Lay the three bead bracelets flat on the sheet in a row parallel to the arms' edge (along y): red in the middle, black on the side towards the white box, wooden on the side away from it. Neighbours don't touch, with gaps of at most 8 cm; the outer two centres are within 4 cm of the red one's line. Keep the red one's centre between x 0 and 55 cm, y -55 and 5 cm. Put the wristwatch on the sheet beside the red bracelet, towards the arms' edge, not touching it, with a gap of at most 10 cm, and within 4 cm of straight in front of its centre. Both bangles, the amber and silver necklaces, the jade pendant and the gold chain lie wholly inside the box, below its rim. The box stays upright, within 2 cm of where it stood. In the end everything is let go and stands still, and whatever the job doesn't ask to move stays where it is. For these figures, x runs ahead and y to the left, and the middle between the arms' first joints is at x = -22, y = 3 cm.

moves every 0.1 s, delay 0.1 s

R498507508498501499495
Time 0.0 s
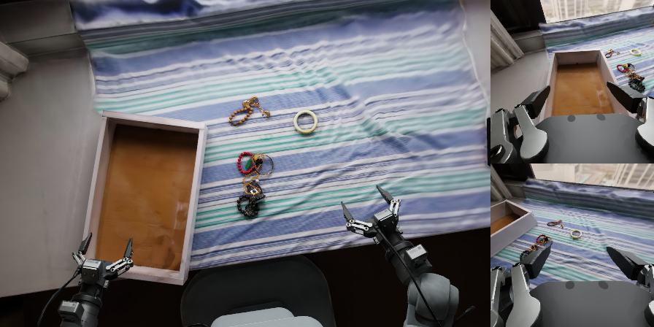C584 R576773261464556574590500544101e593737117 L418775234510560580599499488100e444728089

R496513515495502498495
R490523530491502497485e535519539
R487531540489503496487e599479563
R482537547487503496478
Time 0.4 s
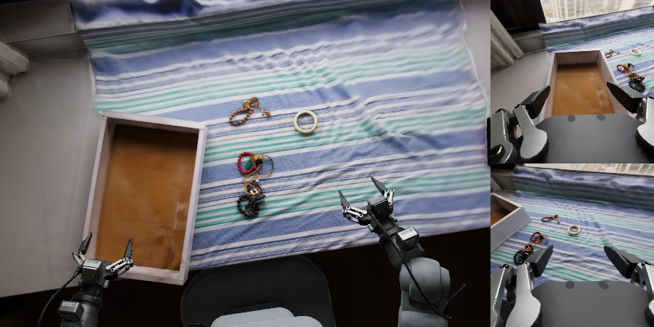C584 R574779272469564570592501539087e608737133 L418775234510560580599499488100e444728089

R483551545482504494484e618440631
R485559550479505491477e582456649
R490561553478505489484e541476648
R495556556480505489477e509487634
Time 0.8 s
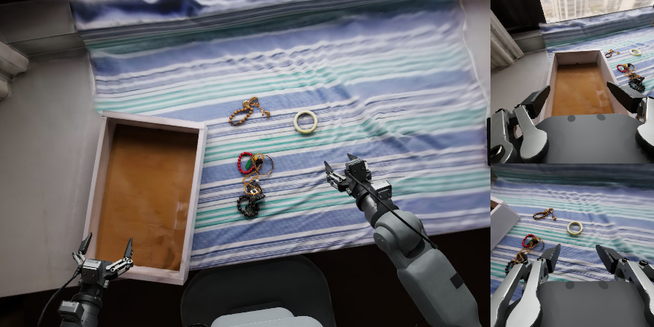C584 R566796288476580556594505534061e636726171 L418775234510560580599499488100e444728089

R494552561481506490484e489489627
R496548561482506490480e479481622
R499545563483506489488e470477617
R503535556487505490489e470476596
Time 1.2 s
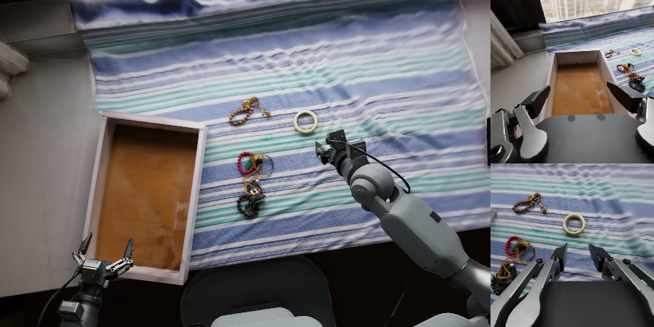C584 R560812302482590540596506528038e634723206 L418775234510560580599499488100e444728089

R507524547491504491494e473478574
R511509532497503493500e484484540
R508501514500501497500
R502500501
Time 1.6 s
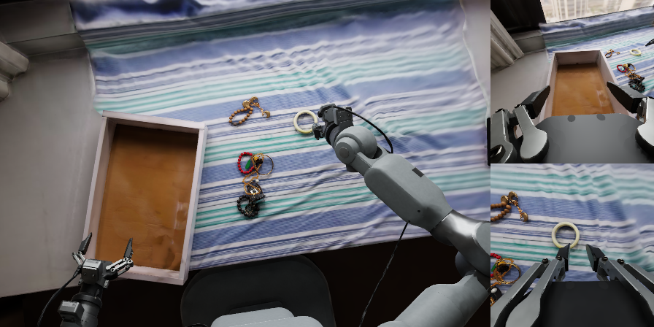C584 R561818313491594533597501524032e627718225 L418775234510560580599499488100e444728089

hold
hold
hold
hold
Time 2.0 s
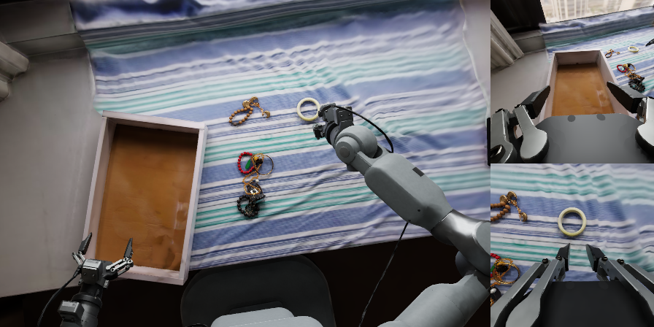C584 R561818313491594533597501524032e627718225 L418775234510560580599499488100e444728089

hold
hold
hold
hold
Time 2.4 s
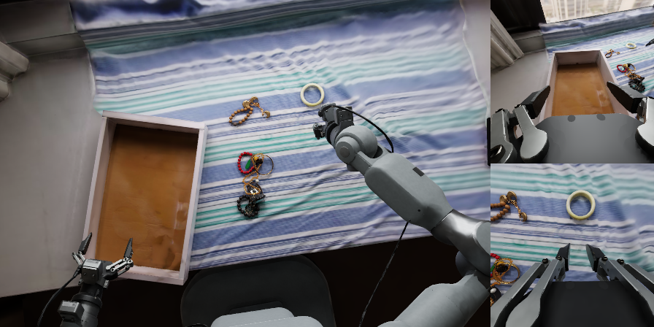C584 R561818313491594533597501525032e627718225 L418775234510560580599499488100e444728089

hold
R502503508
R503507517
R507512532
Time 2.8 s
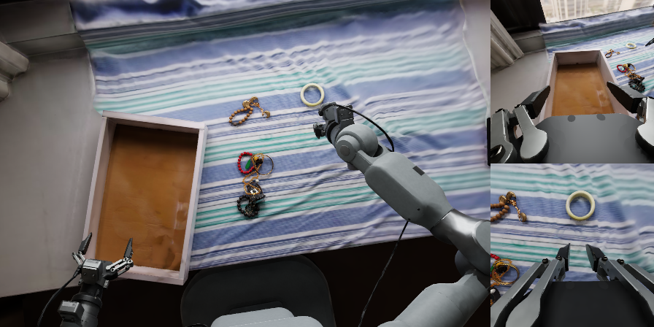C584 R562819316490594533597501525032e625718228 L418775234510560580599499488100e444728089

R509516542e479493530
R514518550e473493535
R516518554
R513520541
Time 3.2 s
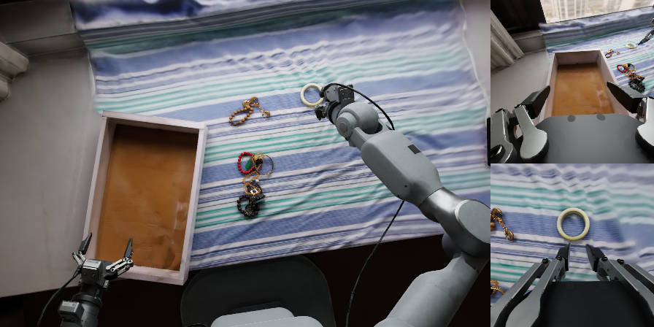C584 R564825334489594533597502526032e617717238 L418775234510560580599499488100e444728089

R510522527
R505519513e482496517
R502514508e486492514
R503506505500500498468
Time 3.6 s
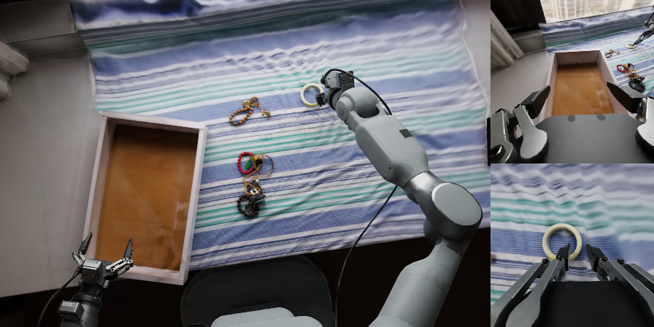C584 R565832341490594533597502525032e609718244 L418775234510560580599499488100e444728089

R501503502500500499468
R499500501500500500479
R500500501500500500491
R499500501500500500491
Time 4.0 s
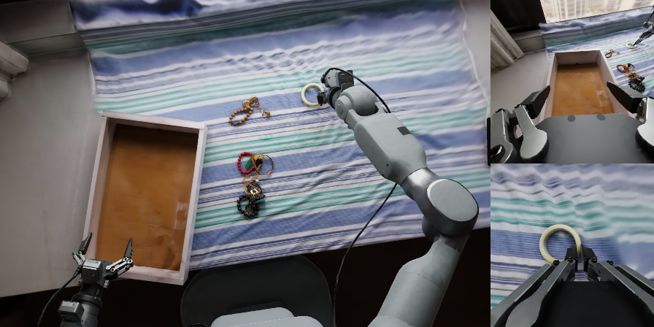C584 R566833341491594533597501524011e608717246 L418775234510560580599499488100e444728089

R499500500500500500491
R498490500
R499480500
R500465502
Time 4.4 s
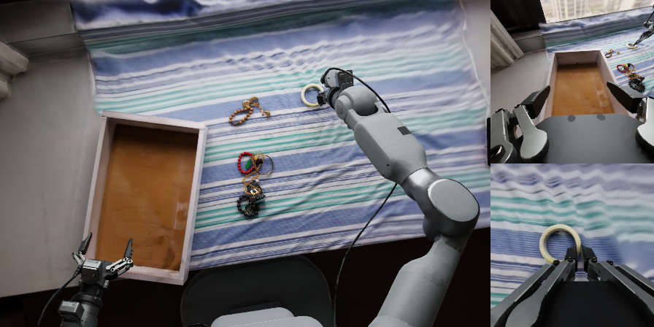C584 R566830341491594532597501524011e609714246 L418775234510560580599499488100e444728089

R500457503e515473499
R497463503e511473502
R499473502
R500489500
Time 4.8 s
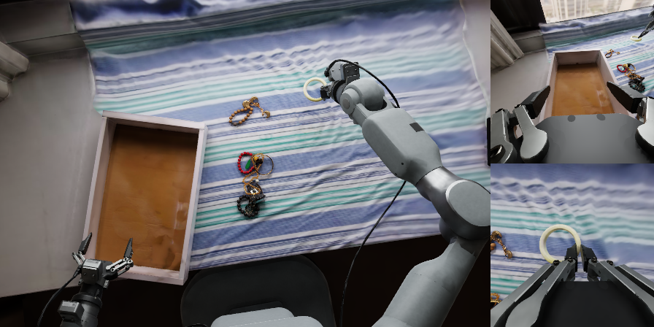C584 R565817341491594532597501524011e613707245 L418775234510560580599499488100e444728089

R501496501
hold
hold
R490498496501497499491
R479495492501495499491
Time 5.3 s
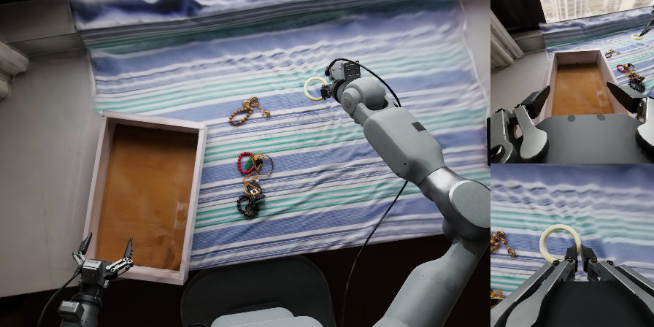C584 R565816341492594533597500525011e614706246 L418775234510560580599499488100e444728089

R458491485502491500491
R445488481503488500491e494489508
R432486476503485499491e489488512
R430485474503484498491
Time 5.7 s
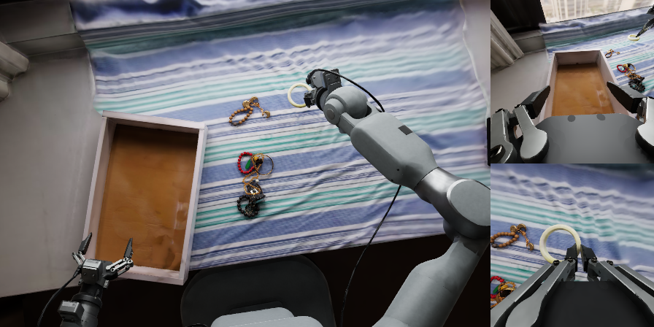C584 R546812334488593534592497539011e612704248 L418775234510560580599499488100e444728089

R428485473503483499491
R430486473503484499491
R431486474502485499491
R430485474502485499491e471492519
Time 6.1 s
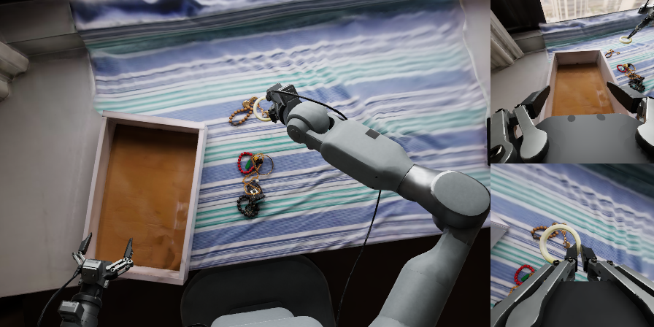C584 R519806324482592534581494558011e604702253 L418775234510560580599499488100e444728089

R431486475503486499491e467490520
R432487475503486499491
R432490473503485499491
R432491474503484499491
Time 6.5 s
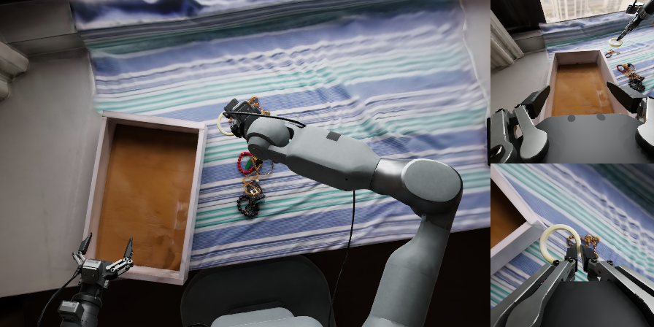C584 R492801314477591534568490573011e589700260 L418775234510560580599499488100e444728089

R431494474504483499491
R432496475504483498491e449491513
R434505475503484498491e444492511
R435511478504484498491
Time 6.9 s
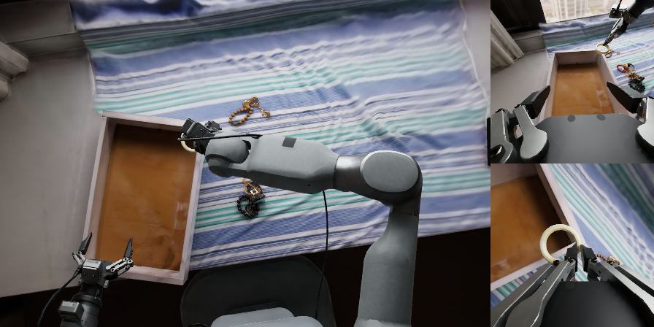C584 R463800303471590532548485586011e570701264 L418775234510560580599499488100e444728089

R452534484502489499491
R465554488501494499491
R486561494
R493554496e475525491
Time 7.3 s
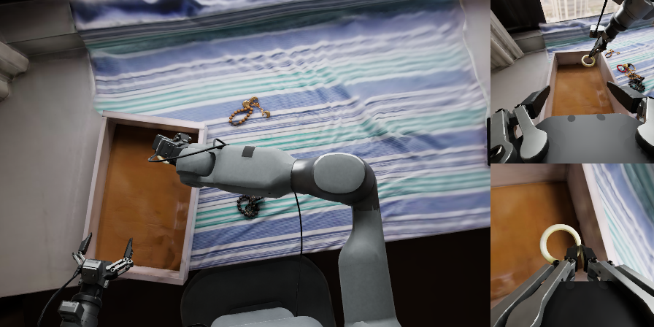C584 R447817297468590531537482591011e553706264 L418775234510560580599499488100e444728089

R499537501e485515494
R501525501
R500512501500501500518
R500506499499501501518
